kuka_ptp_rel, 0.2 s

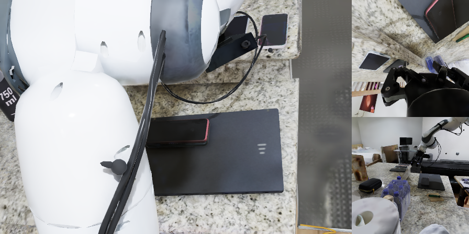R joints -22 18 16 -116 47 146 -80, 673 -15 174, 39 44 -81, -61 78 13, 88. Camera -144 -184 789, 69 21 -69, 6 -97 -24

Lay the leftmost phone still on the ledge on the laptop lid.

PTP_REL {A1 4.53, A2 1.35, A3 -3.26, A4 2.45, A5 -6.78, A6 2.15, A7 12.78}
GRIP(87.8)
